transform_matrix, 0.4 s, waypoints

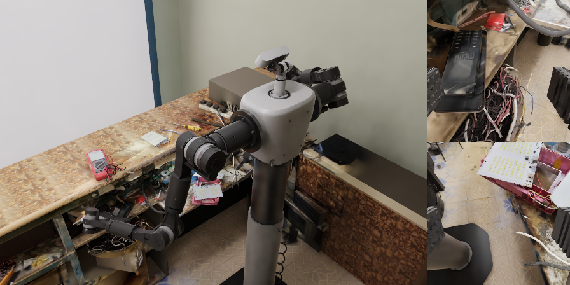R 292 -113 131, 16 75 -64, 98 -20 1, 79. L 451 556 97, 45 -72 -53, -86 -51 -5, 77. Camera -866 1068 1458, 63 -53 -56, -64 -77 0
right matrix: 0.122 0.979 0.163 0.292 0.632 -0.203 0.748 -0.113 0.766 0.012 -0.643 0.131; gripper: 0.079
left matrix: 0.230 -0.861 0.455 0.451 -0.482 -0.506 -0.715 0.556 0.846 -0.055 -0.531 0.097; gripper: 0.077

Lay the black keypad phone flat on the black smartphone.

done
